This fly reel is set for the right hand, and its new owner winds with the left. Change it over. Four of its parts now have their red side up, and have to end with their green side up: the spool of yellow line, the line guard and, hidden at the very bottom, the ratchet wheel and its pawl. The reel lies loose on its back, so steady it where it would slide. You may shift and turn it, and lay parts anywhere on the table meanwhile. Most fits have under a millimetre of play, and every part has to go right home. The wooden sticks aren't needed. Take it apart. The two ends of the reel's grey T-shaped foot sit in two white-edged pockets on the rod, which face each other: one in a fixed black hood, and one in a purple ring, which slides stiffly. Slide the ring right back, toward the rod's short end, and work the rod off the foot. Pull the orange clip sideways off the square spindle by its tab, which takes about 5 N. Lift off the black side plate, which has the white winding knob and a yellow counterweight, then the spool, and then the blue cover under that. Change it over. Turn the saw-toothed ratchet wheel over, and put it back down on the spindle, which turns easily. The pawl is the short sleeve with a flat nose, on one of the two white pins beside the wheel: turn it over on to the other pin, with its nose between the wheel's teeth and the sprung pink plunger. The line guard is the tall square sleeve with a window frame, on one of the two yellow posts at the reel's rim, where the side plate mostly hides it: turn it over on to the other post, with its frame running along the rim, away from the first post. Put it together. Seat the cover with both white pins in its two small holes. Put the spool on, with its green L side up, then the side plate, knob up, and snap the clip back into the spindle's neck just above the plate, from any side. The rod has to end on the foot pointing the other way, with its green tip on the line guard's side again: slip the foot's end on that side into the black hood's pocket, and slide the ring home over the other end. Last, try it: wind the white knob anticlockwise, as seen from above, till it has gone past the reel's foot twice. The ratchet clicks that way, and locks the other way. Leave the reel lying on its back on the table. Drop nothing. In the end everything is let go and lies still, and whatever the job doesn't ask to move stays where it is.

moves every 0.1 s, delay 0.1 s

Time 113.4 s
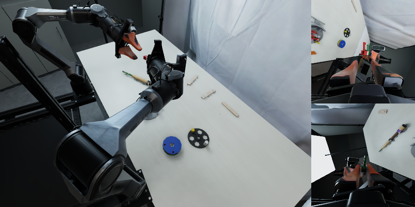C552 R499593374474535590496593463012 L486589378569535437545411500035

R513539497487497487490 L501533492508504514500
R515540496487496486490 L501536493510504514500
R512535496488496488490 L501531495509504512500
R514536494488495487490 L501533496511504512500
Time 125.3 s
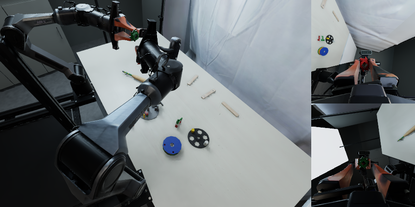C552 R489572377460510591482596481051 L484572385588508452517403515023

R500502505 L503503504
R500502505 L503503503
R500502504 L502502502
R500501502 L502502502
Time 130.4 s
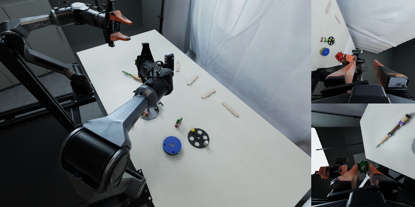C552 R488599377466540585503591459024 L479572390589508455517403517046

R505543489489497485490 L497499497
R505539490490497487490 L498499498
R505540489490497486490
R506542487489497485490
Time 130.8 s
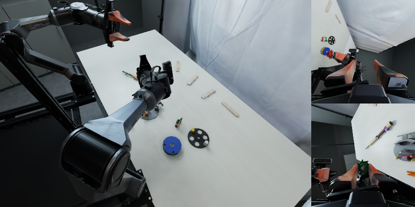C552 R489611373470553579517585449024 L478572390589508455517403517046

R506538489490497487490
R506538486490495486490
R507540484490494485490
R507533487491495487490
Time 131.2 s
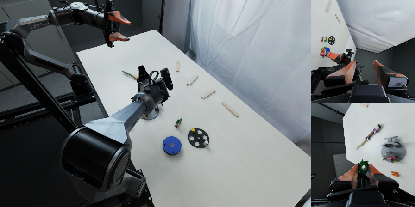C552 R490623368475565572531575442024 L478572390589508455517403516046

R507534485491494485490
R508536482490493484490
R507529486492494487490
R508530484492492486490
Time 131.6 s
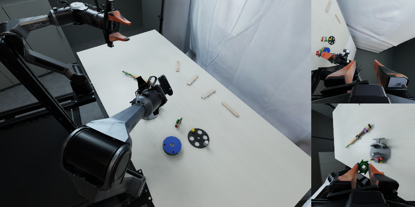C552 R492633362481575563545564437024 L478572390589508455517403516046

R509533482491491484490
R507527486493493487490
R507526485492491486490
R508527482492489485490
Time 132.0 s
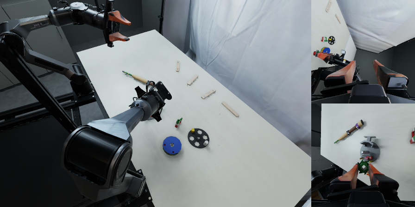C552 R494642356487582555559551437024 L478572390589508455517403516046

R509531478491487483490
R509532476490485482490
R509530477491484482490
R509528479492483482490
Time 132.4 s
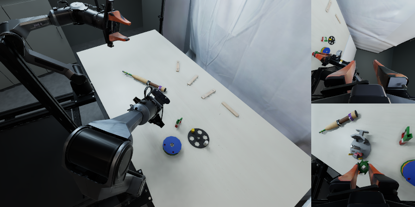C552 R496650349494589545574534442024 L478572390589508455517403516046

R508525480492482483490
R508523480493482483490
R507521481493481484490
R506520483494482486490
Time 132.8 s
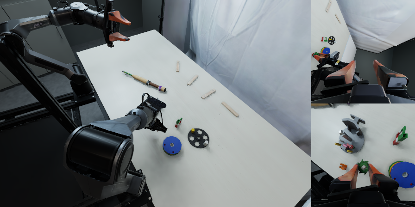C552 R498658341503593537588515456024 L478572390589508455517403516046

R504515489496486489490
R503514495498491493490
R502513499499494496490
R501513500499496497490
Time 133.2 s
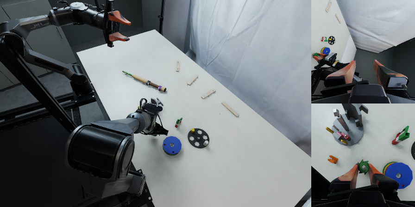C552 R499663337507594533595504468024 L478572390589508455517403516046

R500512500499497498490
R500512500500497498490
R501511500500497498490
R500511500
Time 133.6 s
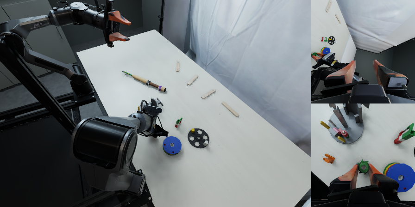C552 R499666336508594532596502470024 L478572390589508455517403516046

R500509501
R500506501
R500504501
R499503501
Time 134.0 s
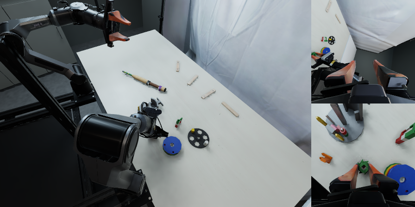C552 R499668336509594533596501472024 L478572390589508455517403516046

R499503501
R499503501
R500502501
hold
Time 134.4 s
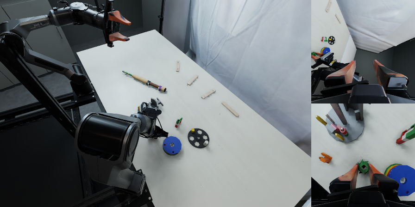C552 R499669336509594533596500472024 L478572390589508455517403516046

hold
hold
R500500500500500500514
R500500500500500500514
R500500500500500500511
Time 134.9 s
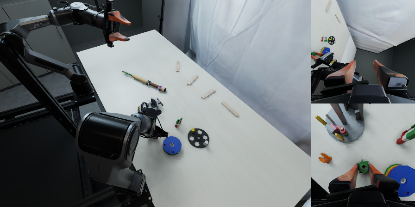C552 R499669336509594533596500473030 L478572390589508455517403516046

hold
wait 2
R500486500
R500472500
R498474509498506502500
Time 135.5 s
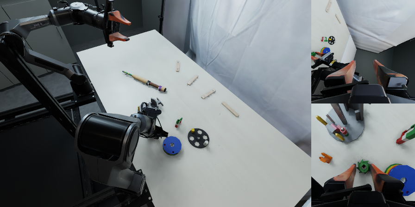C552 R499667336509594532596501472036 L478572390589508455517403516046

R496482519497513503500
R496490525496518503493
R496495525495521503493
R497497524495521501492
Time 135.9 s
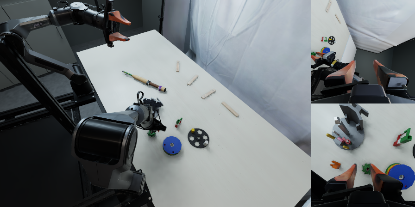C552 R497662342509595528591503460032 L478572390589508455517403516046

R497497524496522500495
R497497524498522498495
R497496525499522497500
R498496523500521496500
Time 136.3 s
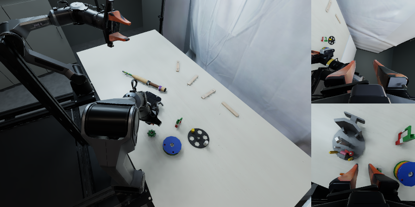C552 R495662351515596522579502439024 L478572390589508455517403516046

R499496520500518496500
R500496516501515496500
R502496510500510497500
R502496508500508497500
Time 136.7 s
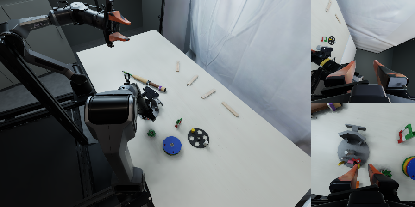C552 R493662358521596520566501425023 L478572390589508455517403516046

R502496507500507497500
R501496508501507497500
R501496508501507496500
R501496509501507496500
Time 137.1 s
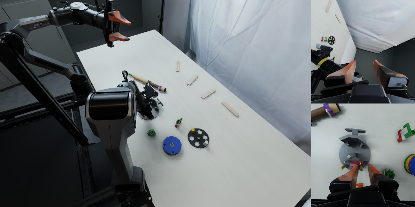C552 R493662360525595519560501420023 L478572390589508455517403516046

R502496509501507496500
R503496506501505497500
R504496503500503498500
R504496500
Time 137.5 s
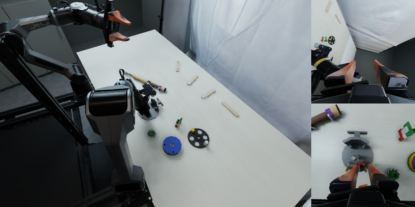C552 R492662363528594519555501417023 L478572390589508455517403516046

R504496500
R504496500
R503496500
R503497500
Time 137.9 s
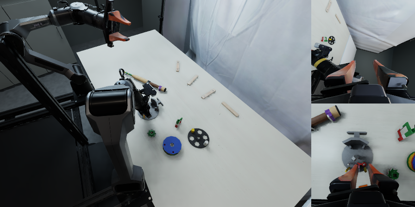C552 R492661363528594519555500416023 L478572390589508455517403516046

R502498500
R501499500
hold
hold
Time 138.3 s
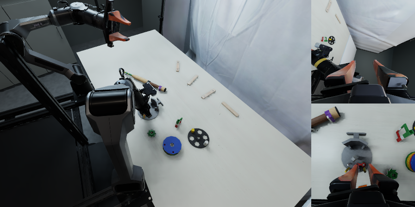C552 R493661363529594518554499416023 L478572390589508455517403516046

hold
R502505501501496500500
R503509502501493500500
R504511501500493500500
R502512500500495501500
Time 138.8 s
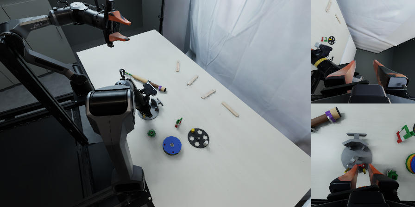C552 R493662363529594520557500418023 L478572390589508455517403516046

R501513498499497501500
R501513498
R500513498
R500513498
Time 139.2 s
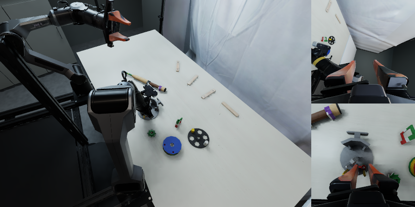C552 R494665363528594520559500419023 L478572390589508455517403516046

R500510498
R500507498
R500505498
R500505498
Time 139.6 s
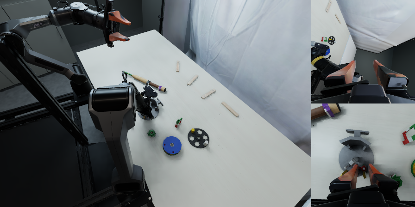C552 R494666363528594520560499420023 L478572390589508455517403516046

R500504498
R500502498
R501501499
hold
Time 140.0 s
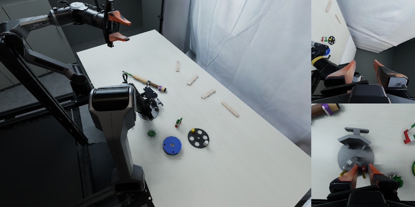C552 R494667363528594520560499420023 L478572390589508455517403516046

hold
hold
R500500500500500500477
R500500500500500500477
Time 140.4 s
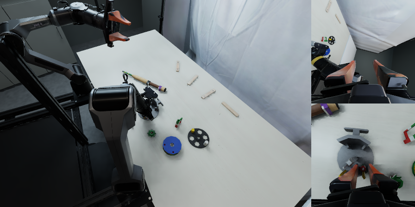C552 R494668363527594520560500420018 L478572390589508455517403516046

R500500500500500499488
R500500500500500499488
R500500500500500500488
R499490501
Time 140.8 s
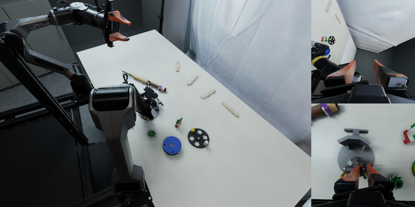C552 R494667363528594520560500420013 L478572390589508455517403516046

R499480502501500500490
R499472502
R499466501501500500490
R498475501
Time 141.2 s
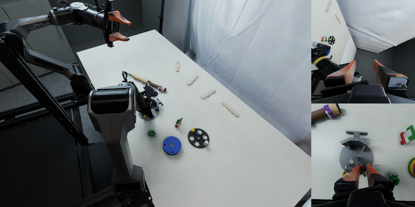C552 R494663363528594520560499420013 L478572390589508455517403516046

R498484501
R498491501
R498492503
R498492503
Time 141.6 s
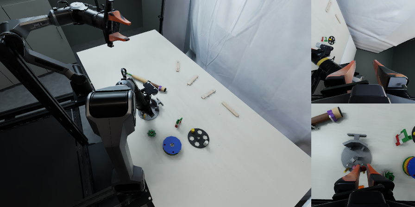C552 R494660362528594519560498420013 L478572390589508455517403516046

R498492503
R498493503
R499496502
R499498501
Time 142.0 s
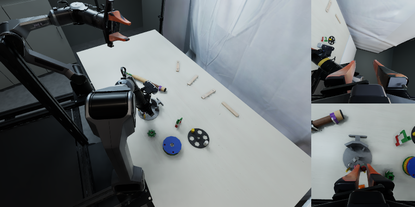C552 R494658363528594520560500420013 L478572390589508455517403516046

hold
hold
R499494495502505506490
R498487491504510513490
R497483488505513517490
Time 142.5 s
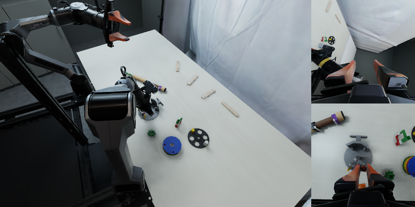C552 R493657363525594522558503419013 L478572390589508455517403516046

R497483485505514519490
R496483485505513519490
R495482487506513519490
R493479491508512519490
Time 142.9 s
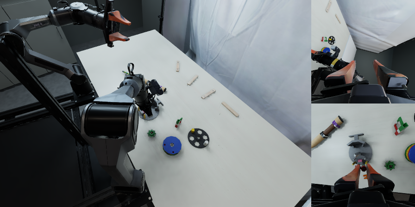C552 R492649360509596526542520412013 L478572390589508455517403516046

R493477494510512518490
R493475496511511518490
R493474497512511518490
R494471498513510517490
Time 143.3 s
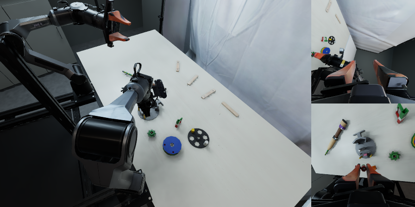C552 R490640358493592538525538411013 L478572390589508455517403516046

R494469500514509517490
R496466501516509515490
R497465502517509515490
R498463502518509514490
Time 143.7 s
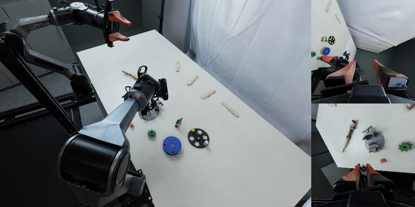C552 R487627359482581555507557418013 L478572390589508455517403516046

R499462503518508513490
R501460502519508512490
R503459501519508511490
R503473500513506507490
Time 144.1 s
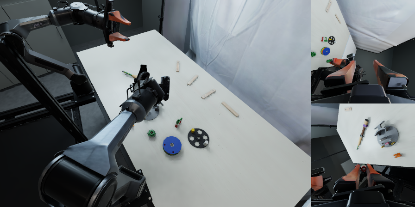C552 R487613360477564573491574433013 L478572390589508455517403516046

R503472499513505506490
R505469498515506507490
R505475498512505506490
R505473497513505505490 L503499485500506502495
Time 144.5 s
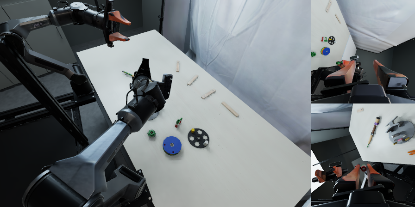C552 R488601360477549584482583447013 L478572390589508455517403516046

R506470496514506505490 L506498470500512504495
R505474496513505505490 L506498470500512504500
R506472495514505505490 L507500469499512505495
R506472494514506504490 L508503468499512506500
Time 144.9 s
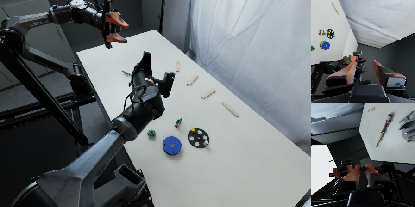C552 R489591359480533592476589463013 L477570380582509444520403513041

R506472493513506503490 L508502467500512507500
R506476493512505503490 L511503473500509505500
R507482495509504503490 L513505479500505504500
R507487496507504502490 L515506484500502503500
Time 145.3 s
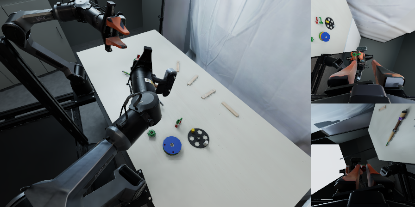C552 R490581357484518597472593478013 L479570369573513433526404510038

R505491497505503502490 L514505488
R504493497504503502490 L513505491500500502500
R505495498504503502490 L510503493
R505496498503503502490 L510504493500501502500
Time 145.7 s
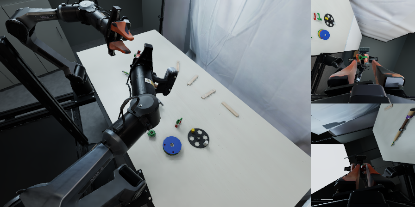C552 R490576355486511598470594485013 L482571365571515431529405509038

R506497498503503502490 L510504493
R506497498503503502490 L510504493
R506498499503503501490 L509504494
R506500500 L507503497
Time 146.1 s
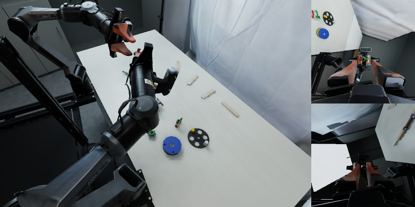C552 R490574355487507599469595489013 L484572362570515430530405509038

R506502500 L506503499
R506503500 L506503500
R505503501 L505503500
R505504501 L505503501
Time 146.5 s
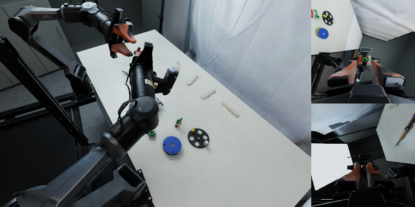C552 R491573354487506599469595491013 L484571361570515430530405509038

R504503501 L505504501
R503502500 L504503501
R503501500 L503502500
R502501501
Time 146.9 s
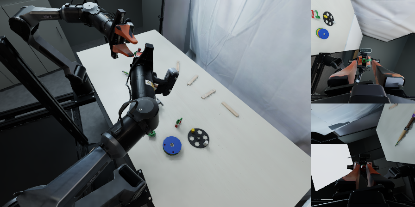C552 R491574354488506599469595491013 L485572362570516431531405509038

hold
hold
hold
hold
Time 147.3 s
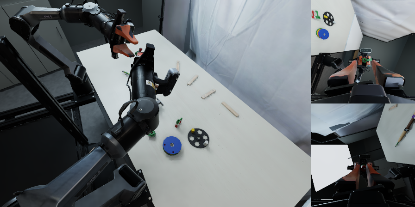C552 R492574354489506599469594491013 L486572362570516431531405509038

hold
L503501496500501500500
L506501493
L507501493500501501500
L507500493
L506500494
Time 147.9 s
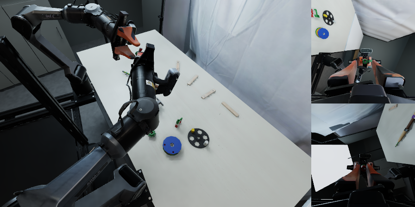C552 R492574354489506599469595491013 L487573359569517430532406509038

L506501494
L506501495
L505501496
L503500498
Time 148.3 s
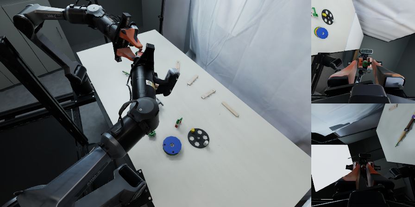C552 R492574354489506599469595491013 L489574357569517430532406508038

hold
hold
L500498500
L500498500
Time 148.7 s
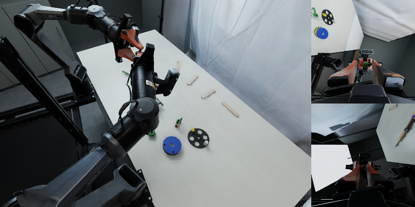C552 R492574354489506599469595491013 L490574357569518430532406508038

hold
hold
hold
hold
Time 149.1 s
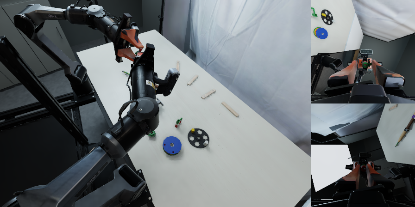C552 R492574354489506599469595491013 L490574357569517430532406508038

hold
L500500500501500500462
L500500500501500500462
L500500500500500500478
